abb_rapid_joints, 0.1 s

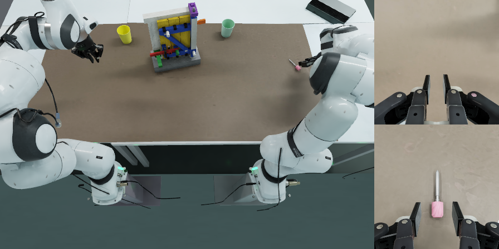R joints -16 10 -14 -127 58 143 -102, 564 -644 72, 51 26 -82, 45 -89 0, 43. L joints -14 -25 10 -134 5 116 -7, 451 425 235, 9 1 -100, 8 -100 0, 22. Camera -226 3 1034, 40 0 -92, -1 -100 0
T_ROB_R: MoveAbsJ [-16.3,9.7,-14.3,-127.0,58.4,143.5,-101.7], vmax, fine, tool0;
T_ROB_R: g_MoveTo 43.1;
T_ROB_L: MoveAbsJ [-14.3,-24.9,10.4,-133.8,5.0,115.6,-6.9], vmax, fine, tool0;
T_ROB_L: g_MoveTo 22.0;

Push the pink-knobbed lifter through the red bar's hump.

T_ROB_R: MoveAbsJ [-16.4,12.8,-13.9,-126.5,62.1,144.6,-105.5], vmax, fine, tool0;
T_ROB_R: g_MoveTo 43.6;
T_ROB_L: g_MoveTo 22.1;
